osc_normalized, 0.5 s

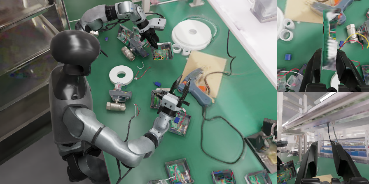R 375 -81 264, 60 54 59, 69 -73 -4, 23. L 372 197 167, 46 -36 -81, -56 -83 5, 21. Camera 74 -572 972, 15 56 -82, 96 -27 0

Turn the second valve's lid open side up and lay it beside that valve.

[0.000, 0.000, 0.000, 0.000, 0.000, 0.000, 0.43, 0.015, -0.163, 0.063, -0.209, -0.206, -0.024, 1.00]
